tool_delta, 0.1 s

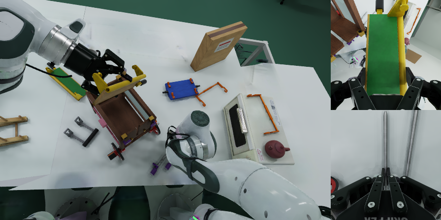R 214 854 223, -3 100 -2, 80 1 -60, 7. L -46 456 288, 83 52 -20, 56 -76 33, 73. Camera 868, 17 89 43, 98 -19 0

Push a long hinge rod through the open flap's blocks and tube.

R499500462500500500494 L500500500500500500460
